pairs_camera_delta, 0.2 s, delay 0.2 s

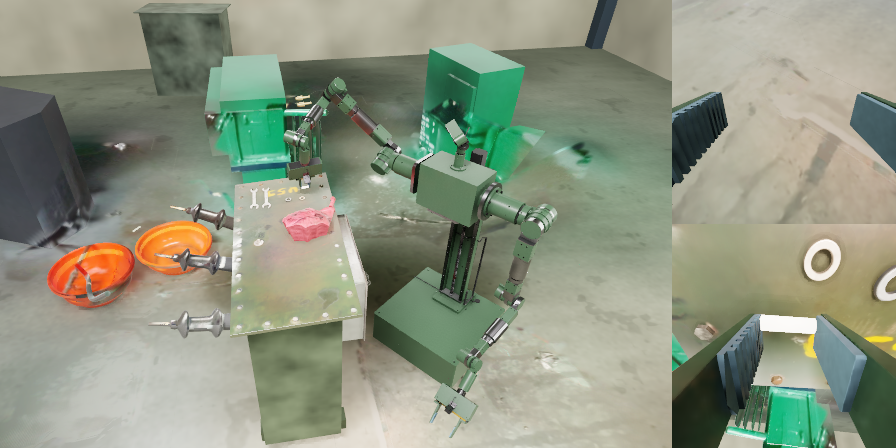R -147 -185 2222, -5 56 82, -95 22 -21, 34. L 422 810 1882, -51 86 -6, -72 -38 58, 86. Base. Head -43 36. Camera 1218, 0 -81 -59

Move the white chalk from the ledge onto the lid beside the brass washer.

R: position x=-23 y=-11 z=+42 rotation rx=-1.7 ry=+8.2 rz=+4.3 grip=-34 | L: position x=+0 y=+0 z=+0 rotation rx=+0.1 ry=+0.0 rz=-0.1 | base forward=+0 left=+0 turn_left=-0.2 | head pan=+0.1 tilt=-0.1
